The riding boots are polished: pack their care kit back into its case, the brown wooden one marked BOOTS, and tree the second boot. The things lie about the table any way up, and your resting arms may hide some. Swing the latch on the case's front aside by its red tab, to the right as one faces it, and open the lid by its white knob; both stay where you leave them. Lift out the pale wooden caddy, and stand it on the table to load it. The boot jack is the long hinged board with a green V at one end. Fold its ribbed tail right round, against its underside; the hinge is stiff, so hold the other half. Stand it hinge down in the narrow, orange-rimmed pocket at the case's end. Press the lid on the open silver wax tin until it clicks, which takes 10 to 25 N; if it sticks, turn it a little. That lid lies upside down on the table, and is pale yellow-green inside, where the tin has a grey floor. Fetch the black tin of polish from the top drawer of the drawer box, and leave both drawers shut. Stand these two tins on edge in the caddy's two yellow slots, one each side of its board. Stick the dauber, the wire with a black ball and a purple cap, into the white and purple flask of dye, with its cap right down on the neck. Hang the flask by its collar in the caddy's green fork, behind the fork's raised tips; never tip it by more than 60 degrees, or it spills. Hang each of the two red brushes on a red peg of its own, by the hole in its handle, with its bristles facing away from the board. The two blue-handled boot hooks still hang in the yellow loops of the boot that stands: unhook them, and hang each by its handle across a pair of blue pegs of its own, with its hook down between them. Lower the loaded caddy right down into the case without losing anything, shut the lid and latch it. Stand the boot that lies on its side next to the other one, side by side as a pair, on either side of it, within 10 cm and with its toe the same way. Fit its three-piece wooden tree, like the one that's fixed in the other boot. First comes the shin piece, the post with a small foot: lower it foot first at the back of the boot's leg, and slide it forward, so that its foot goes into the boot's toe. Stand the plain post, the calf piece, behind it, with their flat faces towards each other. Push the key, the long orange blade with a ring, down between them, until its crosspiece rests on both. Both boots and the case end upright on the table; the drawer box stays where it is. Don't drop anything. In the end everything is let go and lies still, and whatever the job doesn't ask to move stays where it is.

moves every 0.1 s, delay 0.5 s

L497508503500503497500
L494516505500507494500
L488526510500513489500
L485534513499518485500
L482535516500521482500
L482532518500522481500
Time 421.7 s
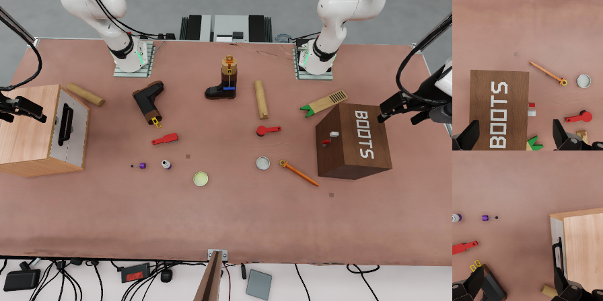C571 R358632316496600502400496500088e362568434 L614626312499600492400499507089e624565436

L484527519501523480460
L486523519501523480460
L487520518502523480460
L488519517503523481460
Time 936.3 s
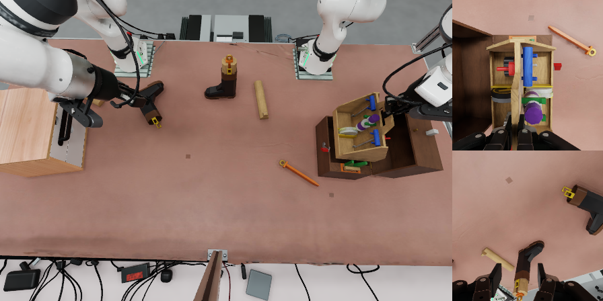C571 R435634338532589533421506561049e371572426 L633650331501600502401500510009e629563448

L500506500
L500504500
L500504500
L500503501
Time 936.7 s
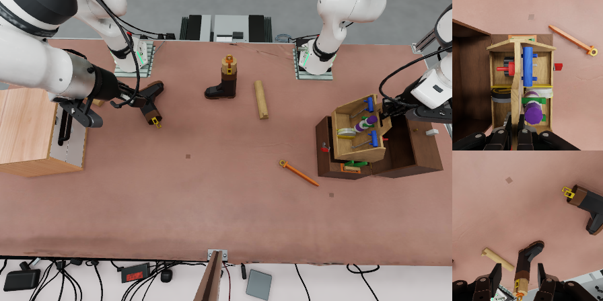C571 R435634338532589533421506561049e371572426 L633653331501600502401501510009e629563448

L499502502
L499500503
L498498503
L498497502
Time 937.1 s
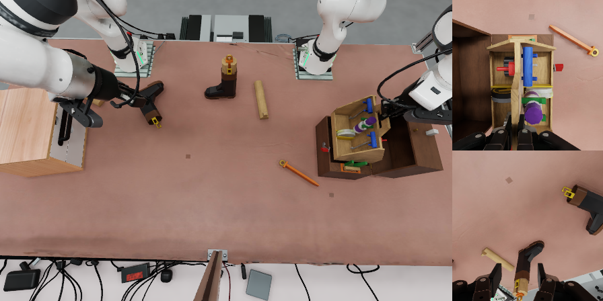C571 R435634338532589533421506561049e371572426 L634654331501600502401501510009e629564447

L498496502
L498497502
L498498502
L498500501
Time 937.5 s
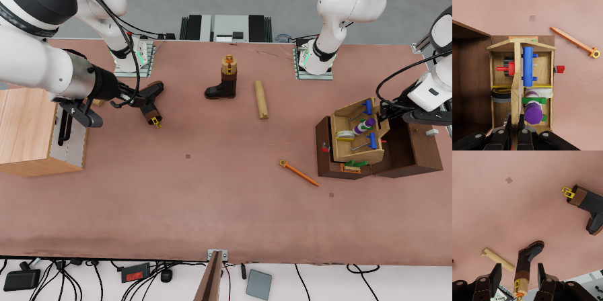C571 R435634338532589533421506561049e371572426 L634656330501600501401501510009e629564447

hold
hold
hold
hold
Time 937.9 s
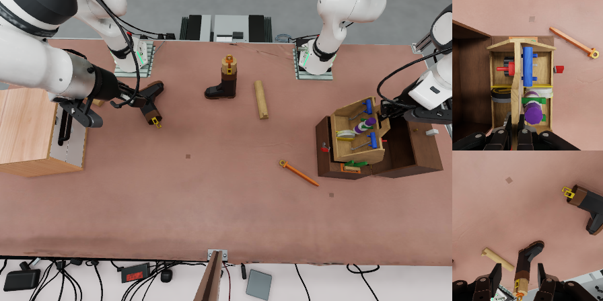C571 R435634338532589533421506561049e371572426 L634655331501600500401500510009e629563448

hold
hold
hold
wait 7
L501503499
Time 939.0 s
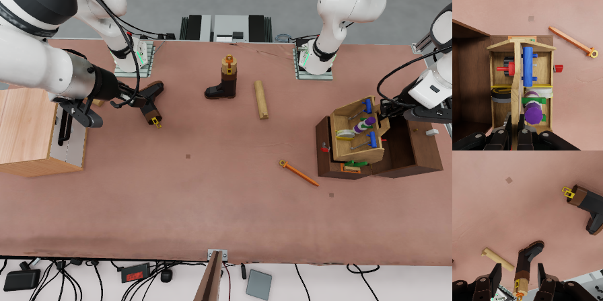C571 R435634338532589533421506561049e371572426 L633655331500600500401500510009e630563449

L500506499
L500509499
L500511499
L500510499
L501507499
L501505499
L501503499
L501502499
L501503499
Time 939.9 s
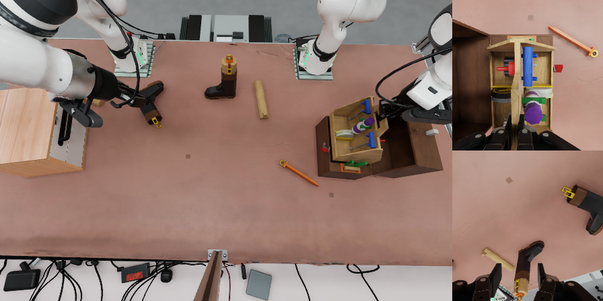C571 R435634338532589533421506561049e371572426 L633656331500600501401500510009e629563448

L501502499
L501502500
hold
hold
hold
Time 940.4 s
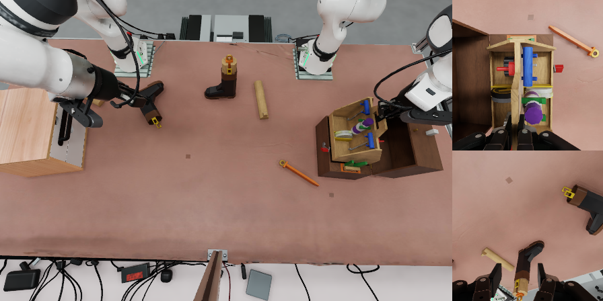C571 R435634338532589533421506561049e371572426 L633657331500600501401500510009e629563448

hold
hold
hold
hold
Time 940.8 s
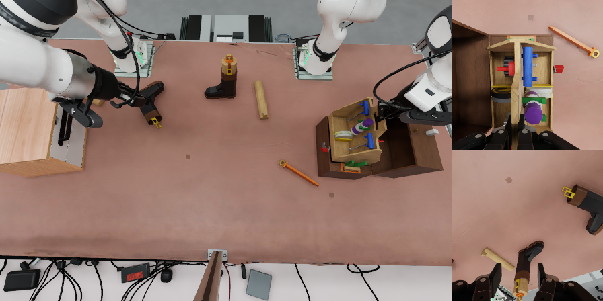C571 R435634338532589533421506561049e371572426 L633657331500600500401500510009e629563448

hold
L500502500
L500505500
L500505500
L500504500
L500502500
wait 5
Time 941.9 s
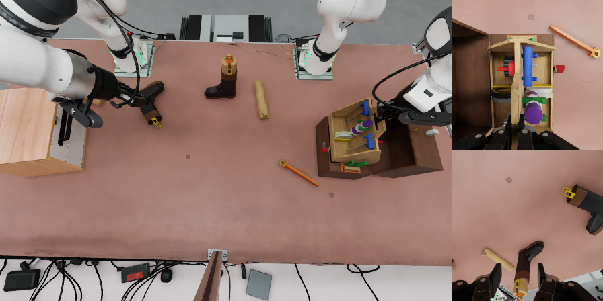C571 R435634338532589533421506561049e371572426 L633659331500600500401500510009e629563448

hold
hold
L500503500
L500506500
L500509500
L500508500
L500505500
L500502500
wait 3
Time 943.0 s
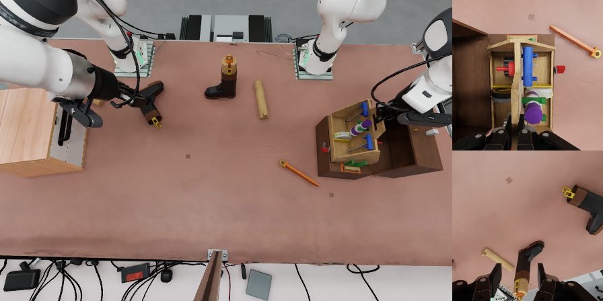C571 R435634338532589533421506561049e371572426 L633660331500600500401500510009e629564447

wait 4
L500507500
L500515500
L500523501
L500528501
L500529501
L500529501
L500528500
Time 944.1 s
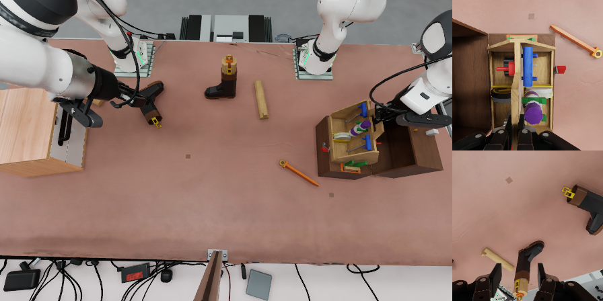C571 R435634338532589533421506561049e371572426 L633661331500600500401500510009e629564447

L500527501
L500527501
L500526501
L500519501
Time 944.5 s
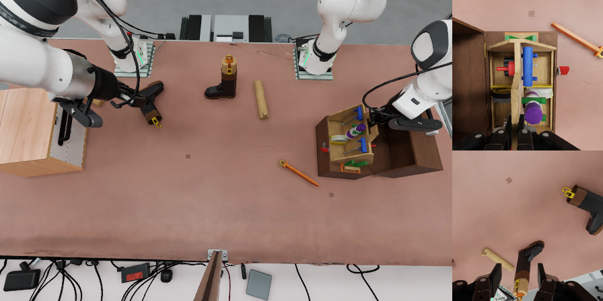C571 R435634338532589533421506561049e371572426 L633669331500600500401500510009e629564445

L500517502
L500514502
L500513502
L500512502
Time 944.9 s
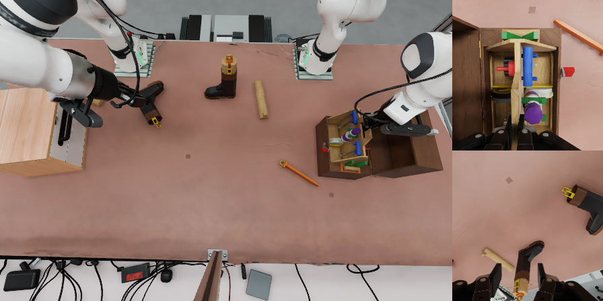C571 R435634338532589533421506561049e371572426 L633677331500600500401500510009e628564442

L500512502
L500512502
L500512502
L500511502
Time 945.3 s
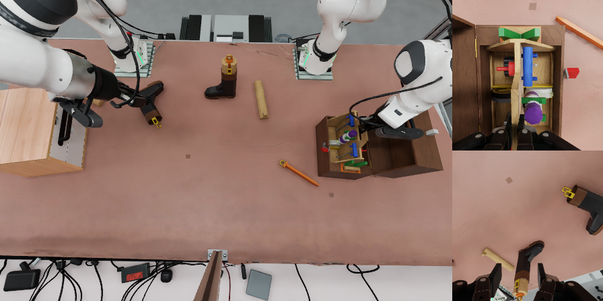C571 R435634338532589533421506561049e371572426 L633682331500600500401500510009e628565439

L500508502
L499505502
L499503502
L499502502
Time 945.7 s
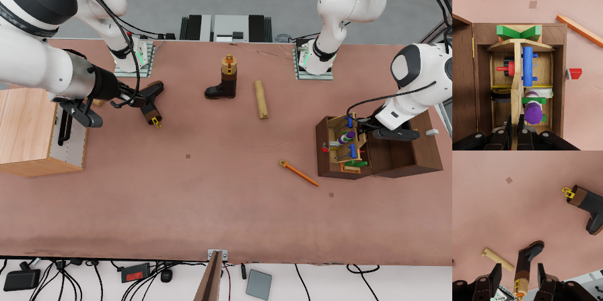C571 R435634338532589533421506561049e371572426 L633685330500600500401500510009e627565438

L499502502
L499502502
L499502502
L499502502
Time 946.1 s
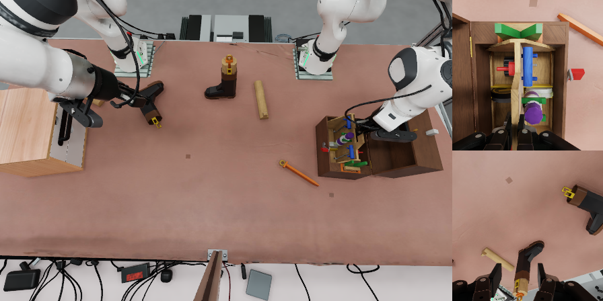C571 R435634338532589533421506561049e371572426 L634687330500600500401500510009e627565437

L499502502
L499502502
L500501502
L500501502
L499501502
L499501502500500500520
L500501502500500500520
L500501502500500500520
L500502504501500500509
L500502504
L500502504
L500501503
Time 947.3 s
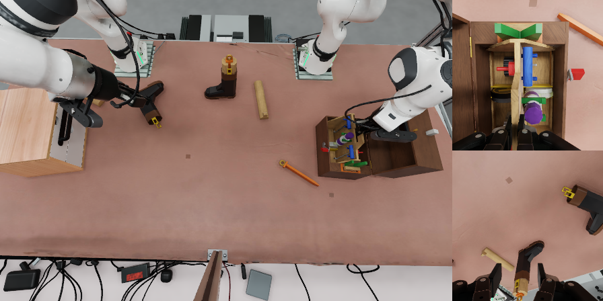C571 R435634338532589533421506561049e371572426 L633687330500600500401500510014e627565437

L500500502
hold
hold
hold
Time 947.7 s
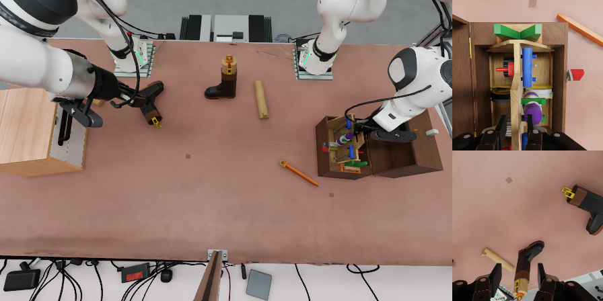C571 R435634338532589533421506561049e371572426 L633687330500600500401500511029e627565437

hold
hold
hold
hold
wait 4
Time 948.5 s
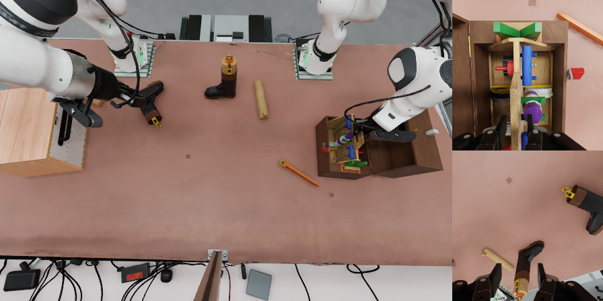C571 R435634338532589533421506561049e371572426 L633687331500600500401500511029e627565437

L500490500
L501480500
L501470499
L502463498
L503460497
L504460497499501498500
L510457496499507497500
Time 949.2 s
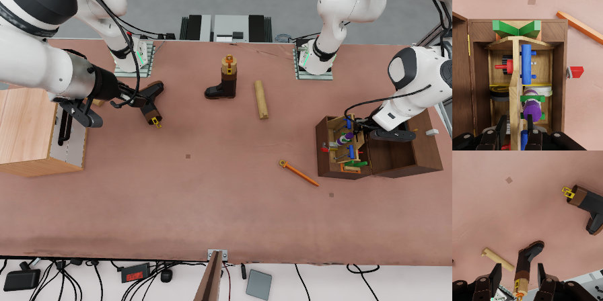C571 R435634338532589533421506561049e371572426 L633687331500600501401500511029e627565437

L516454496500513496500
L525455494500520494500
L533456493500524493500
L539463491500527493500
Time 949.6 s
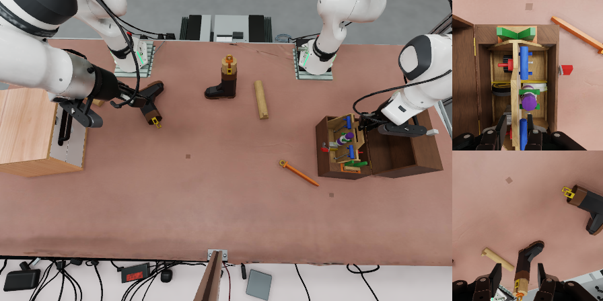C571 R435634338532589533421506561049e371572426 L632676332498600501401498511029e628564442

L542469491500528493500
L544476490500528493482
L544481490501528492482
L544485490501528492483
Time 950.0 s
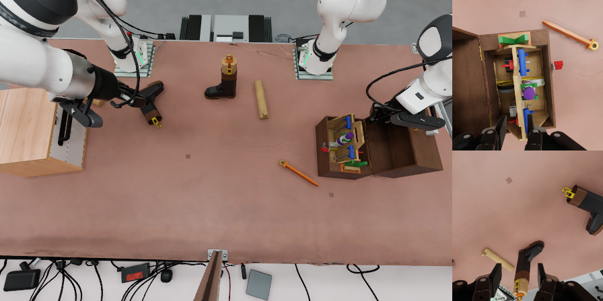C571 R435634338532589533421506561049e371572426 L634663331498600500403498523029e629564447

L544487489502529492500
L545490488502529492500
L546493487503528492500
L547496486503528491500
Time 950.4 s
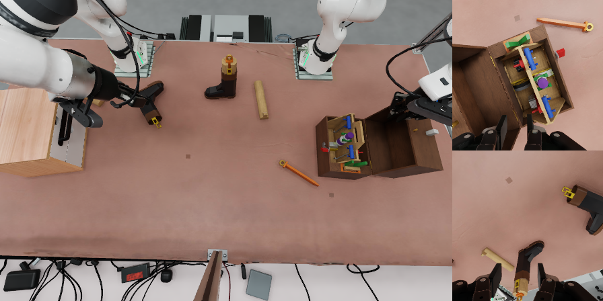C571 R435634338532589533421506561049e371572426 L644653330501600499413501549020e631563448

L548499485504528491500
L549502484504528490500
L549504483505528490500
L550507483505528490500
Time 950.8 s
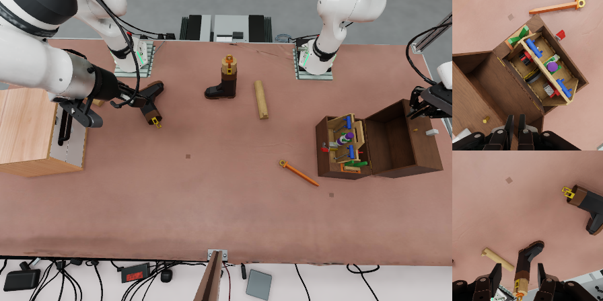C571 R435634338532589533421506561049e371572426 L653648329503600497431504572011e632564448

L550509482504528490500
L551512481504528490500
L551514481504528490500
L541512483503520491500
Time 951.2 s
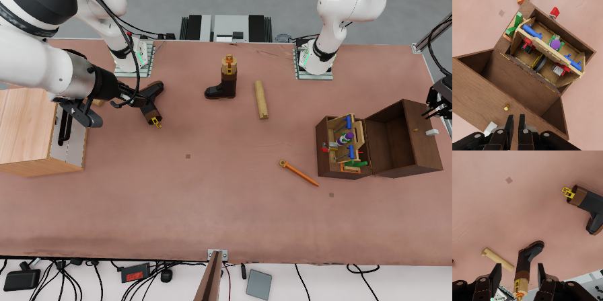C571 R435634338532589533421506561049e371572426 L664646328506600497454505588011e632564446

L537515483503516492500
L533516483502514492500
L531517484502513492500
L530517485502512493500
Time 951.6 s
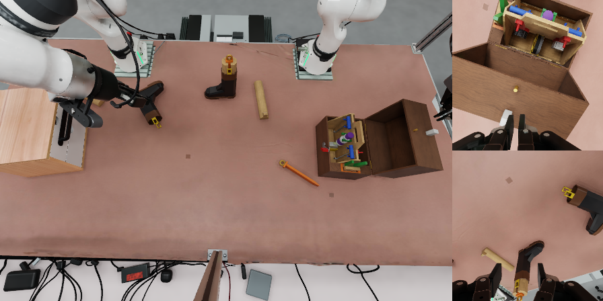C571 R435634338532589533421506561049e371572426 L673647327508600498477504597011e633564443

L525513486502508494500
L522512487501506494500
L520511487501505494500
L519512487501505495500
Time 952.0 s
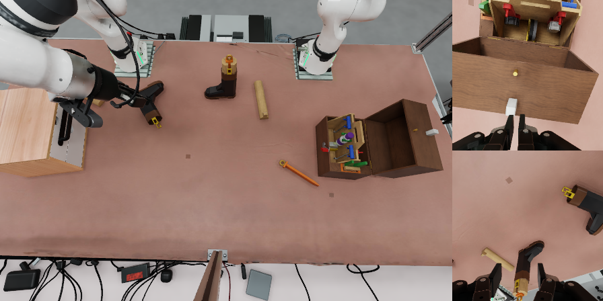C571 R435634338532589533421506561049e371572426 L682650325511599498497503600011e633565439

L519513487501505495500
L520514487500504495500
L519514487500504495500
L517511488500503495500
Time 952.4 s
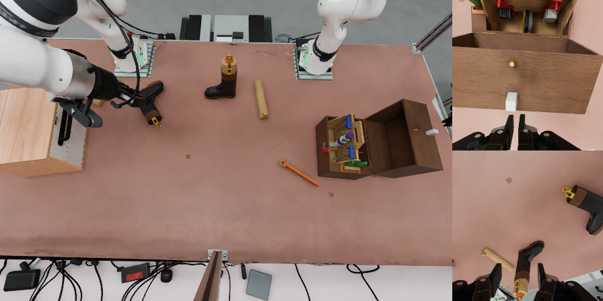C571 R435634338532589533421506561049e371572426 L686653324513599498505501600011e633566436

L514509489500503496500
L512507490500502496500
L511507490500502496500
L511506490500502496500
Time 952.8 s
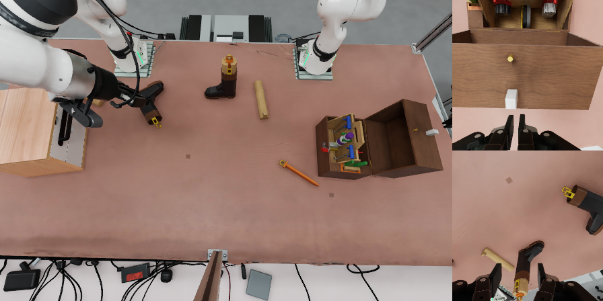C571 R435634338532589533421506561049e371572426 L688655324514599498508501600011e633566435

L511506490500502496500
L510506492500501496500
L509504494501501497500
L506501496
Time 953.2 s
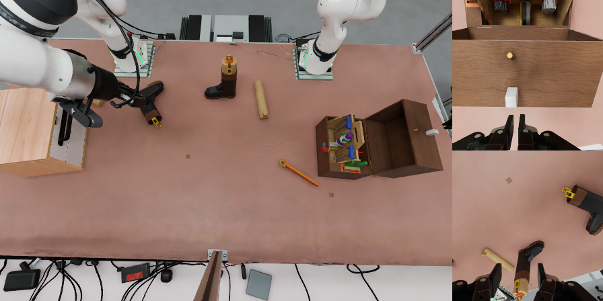C571 R435634338532589533421506561049e371572426 L689656323514599498509500600011e634566434

L504498498
L501497500
L499498502
L498499503
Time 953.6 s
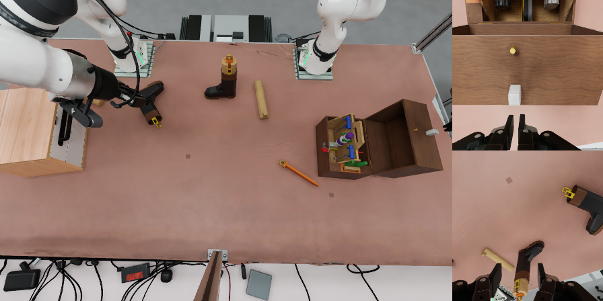C571 R435634338532589533421506561049e371572426 L690657322515599497510501599011e634567433

L498499503
L497499503
L497499503
L497499503
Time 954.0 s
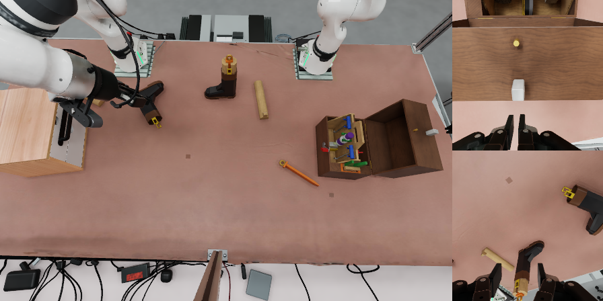C571 R435634338532589533421506561049e371572426 L692658320517598498511500599011e633567430

L498499503
L498499503
L498499502
L498499502
L499499501
L499499501
L500506501
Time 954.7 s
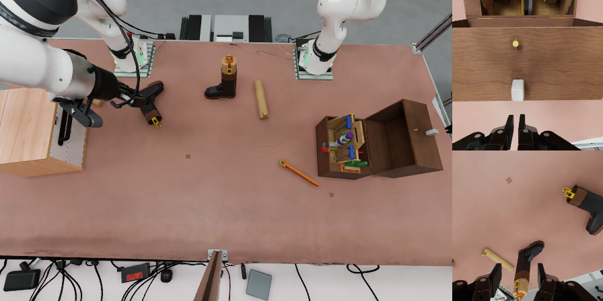C571 R435634338532589533421506561049e371572426 L692658320518598498511500599011e633567430

L502514501
L503522500
L504528499
L506531496
L507533494
L507526493
L506519492
L505512492
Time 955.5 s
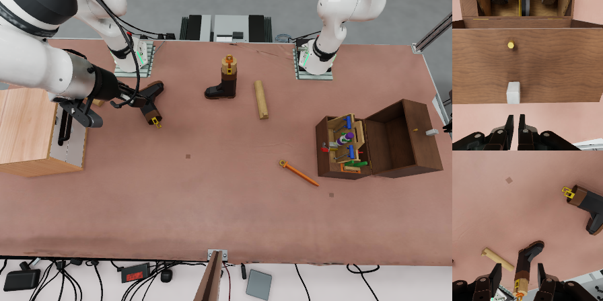C571 R435634338532589533421506561049e371572426 L692659322517599499511499599011e633567431

L505509492
L501504494
L495500496
L485492498499499500500
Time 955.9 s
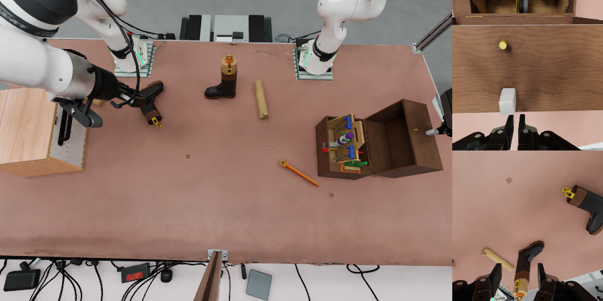C571 R435634338532589533421506561049e371572426 L692666323517598500511498599011e633568429

L477485499
L469479501499499497500
L464473504499499495500
L461472509499499494500
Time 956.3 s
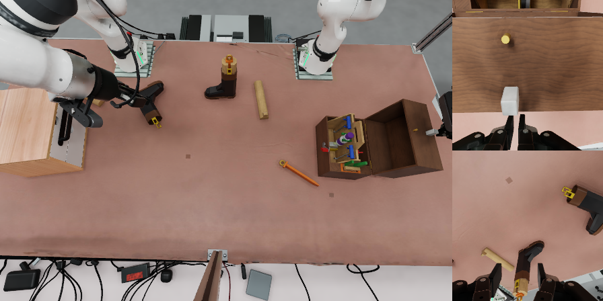C571 R435634338532589533421506561049e371572426 L694668322519598499511499599011e633568428

L453473512500499494500
L449477515500500495500
L448479515500500494500
L448483515500500494500
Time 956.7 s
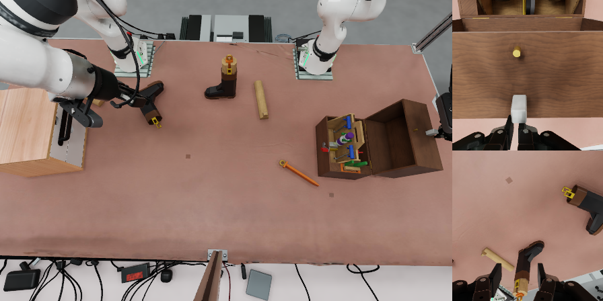C571 R435634338532589533421506561049e371572426 L690666319520598498511500599011e633568429

L448486515500499494500
L449490515500499494500
L450492515500499494500
L451495516500499493500
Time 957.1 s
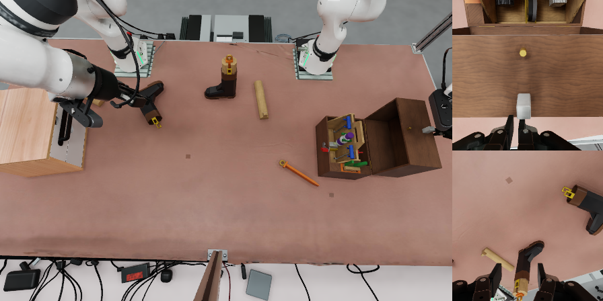C571 R435634338532589533421506561049e371572426 L681659319527596497511500599011e631566434

L453496516500499493500
L454497516500499492500
L456497516500499492500
L458499516500499492500
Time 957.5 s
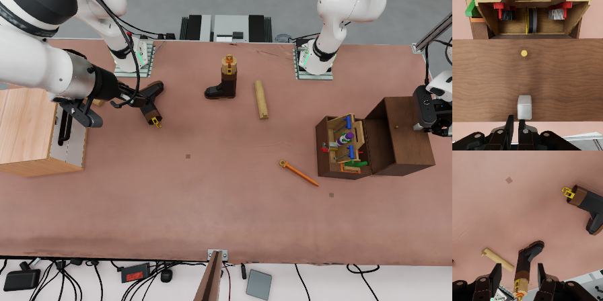C571 R435634338532589533421506561049e371572426 L670655320533594496511501599011e630565439

L459500516500499491500
L461502516500499491500
L462503515499499491500
L464505514499499491500
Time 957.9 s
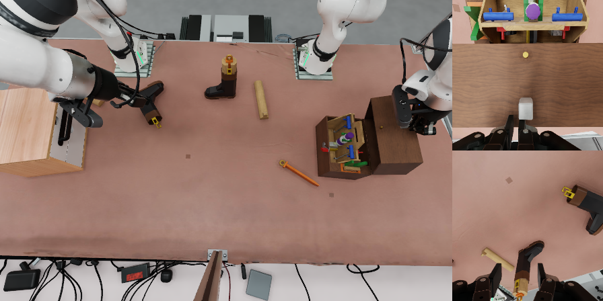C571 R435634338532589533421506561049e371572426 L656654321539592495511500599011e628564442

L465507513499499491500
L467509511499499490500
L468512509499499490500
L469515507500499489500
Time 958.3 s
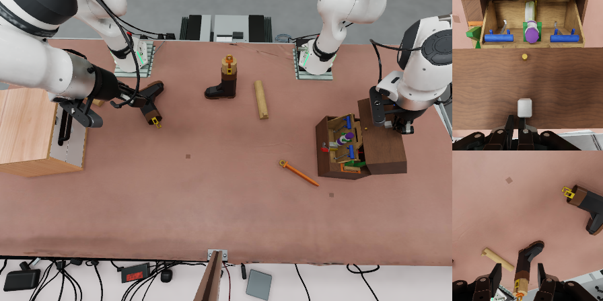C571 R435634338532589533421506561049e371572426 L643656323545589495511500599011e626564442

L470518506500498489500
L472519505499498489500
L473520503499498489500
L475521502499499489500
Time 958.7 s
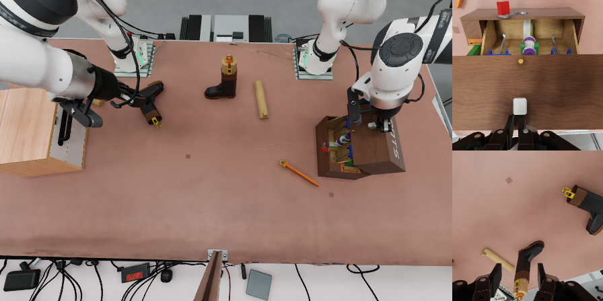C571 R435634338532589533421506561049e371572426 L632659326551586494512501599011e624564442

L477521501499499489500
L479521500499499489500
L481518498498499490500
L486512497498499491500
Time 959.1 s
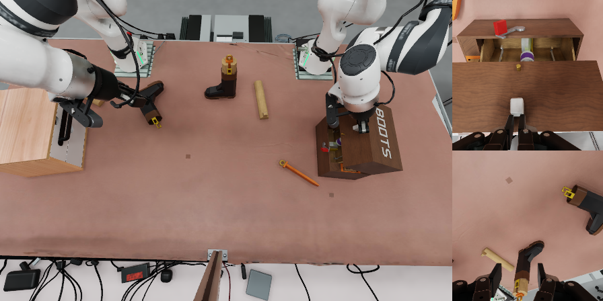C571 R435634338532589533421506561049e371572426 L623664328556583494512500599011e621565439

L490509496498498492500
L493506496498498492500
L494504496498499492500
L495503496498499493500
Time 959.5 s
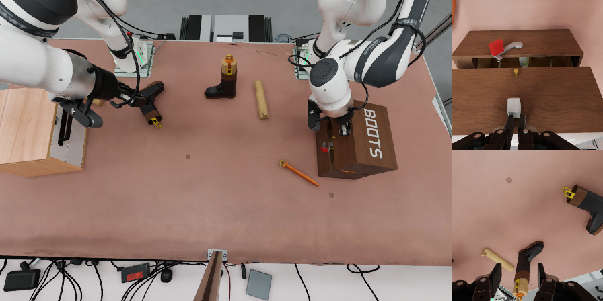C571 R435634338532589533421506561049e371572426 L614673330561579493512499599011e616567433

L495502496498499493500
L496500496498499494500
L496500496498499494500
L496503496498499494500
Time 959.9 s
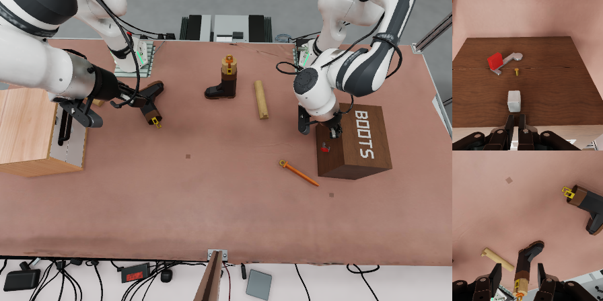C571 R435634338532589533421506561049e371572426 L610679330565576494511499599011e612569428

L496503496498500495500
L496503496498500496500
L496504496499500497500
L496504497499500497500
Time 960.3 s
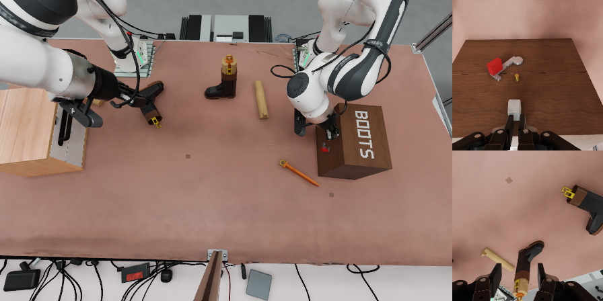C571 R435634338532589533421506561049e371572426 L608682330568573494511499599011e610570426

L496504497499500497500
L496504497499500497500
L496504497
L496504497
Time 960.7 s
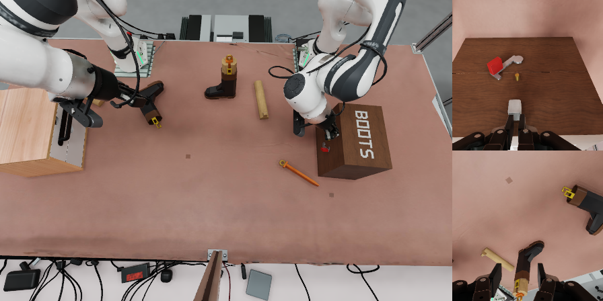C571 R435634338532589533421506561049e371572426 L608682330569572493511499599011e610571425

L497504497
L498504498
L499504499
L499504499
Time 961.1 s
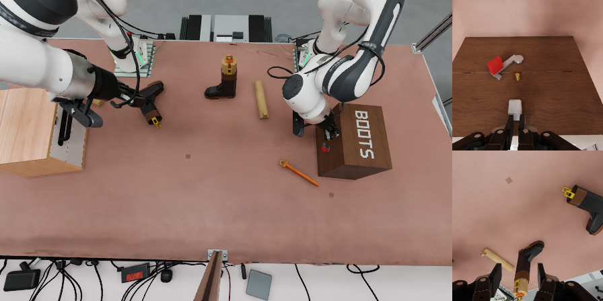C571 R435634338532589533421506561049e371572426 L608682330570571493511499599011e609571425

L499504499
L499504499
L499504499
L499504499
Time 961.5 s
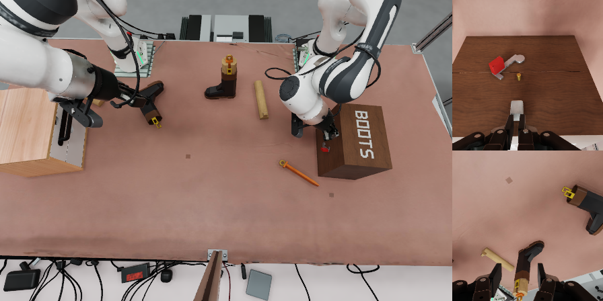C571 R435634338532589533421506561049e371572426 L607682330571570493511499599011e608571424

L499504499
L499504499
L499504499
L493499500500500501489
L488494500500500501489
L476493501500500501490
L467492504
L466497501
L468504498501497501500
L482515489501496501500
L495524481502496501500
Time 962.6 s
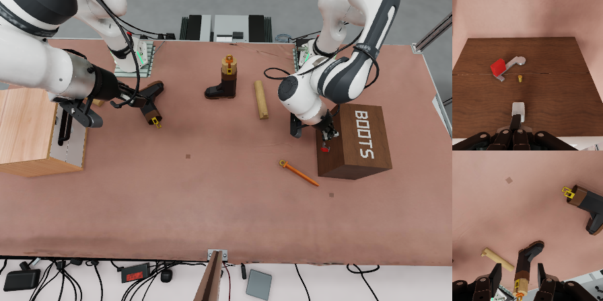C571 R435634338532589533421506561049e371572426 L605682329571570492512499599001e608572423

L505529476502496501500
L510531471501496502500
L512531468500497503500
L513529467500498503500
